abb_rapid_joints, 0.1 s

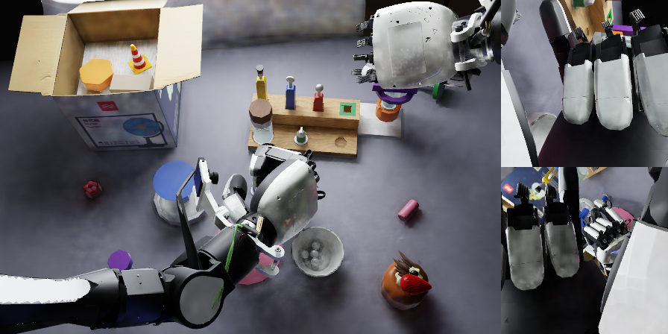R joints -11 -71 99 -112 56 -9, 576 -163 150, 5 -1 -100, -14 -99 0, 70, tips 37 120 70, 41 24 77, 22 73 5, 37 71 -9, 48 71 -25. L joints 40 -83 59 139 37 -4, 478 44 45, 36 14 -92, 47 -88 5, 23, tips 45 -96 69, 44 -46 72, 22 -72 11, 34 -72 -3, 47 -70 -18. Camera 136 -7 712, 47 7 -88, 1 -100 -8
T_ROB_R: MoveAbsJ [-10.9,-71.5,99.4,-112.2,56.2,-9.1], vmax, fine, tool0;
T_ROB_R: g_MoveTo 70.0;
T_ROB_R: Set_thumb [37.2,119.7,70.1];
T_ROB_R: Set_index [41.5,24.2,76.7];
T_ROB_R: Set_middle [22.1,73.5,4.7];
T_ROB_R: Set_ring [36.7,71.4,-9.1];
T_ROB_R: Set_little [48.3,70.5,-25.3];
T_ROB_L: MoveAbsJ [40.1,-82.8,59.3,139.1,36.6,-3.8], vmax, fine, tool0;
T_ROB_L: g_MoveTo 23.1;
T_ROB_L: Set_thumb [44.7,-95.5,69.3];
T_ROB_L: Set_index [44.1,-46.3,71.7];
T_ROB_L: Set_middle [21.9,-72.3,10.9];
T_ROB_L: Set_ring [34.5,-71.7,-3.2];
T_ROB_L: Set_little [47.1,-70.1,-18.2];

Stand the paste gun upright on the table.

T_ROB_R: MoveAbsJ [-11.3,-74.7,104.4,-111.6,58.9,-9.1], vmax, fine, tool0;
T_ROB_R: g_MoveTo 75.2;
T_ROB_R: Set_thumb [37.3,118.8,70.1];
T_ROB_R: Set_index [41.6,25.0,76.6];
T_ROB_R: Set_little [48.3,70.5,-25.4];
T_ROB_L: g_MoveTo 28.5;
T_ROB_L: Set_thumb [44.7,-94.9,69.1];
T_ROB_L: Set_index [44.1,-47.0,71.5];
